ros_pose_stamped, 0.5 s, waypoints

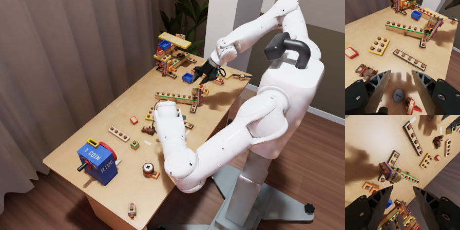R 433 -178 165, 46 21 -86, 53 72 46, 48. L 422 88 98, 29 -53 -79, -81 -58 9, 48. Camera -79 816 1036, 39 -58 -71, -83 -56 0
right_pose: {position: {x: 0.4333, y: -0.1780, z: 0.1646}, orientation: {x: 0.329, y: 0.907, z: 0.183, w: 0.190}}
right_gripper: {position: 0.0480}
left_pose: {position: {x: 0.4221, y: 0.0882, z: 0.0975}, orientation: {x: 0.850, y: -0.418, z: 0.264, w: 0.184}}
left_gripper: {position: 0.0483}

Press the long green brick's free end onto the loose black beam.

right_pose: {position: {x: 0.4694, y: -0.1661, z: 0.1618}, orientation: {x: 0.574, y: 0.772, z: 0.227, w: 0.155}}
right_gripper: {position: 0.0491}
left_pose: {position: {x: 0.4232, y: 0.1008, z: 0.1011}, orientation: {x: 0.855, y: -0.412, z: 0.261, w: 0.179}}
left_gripper: {position: 0.0490}
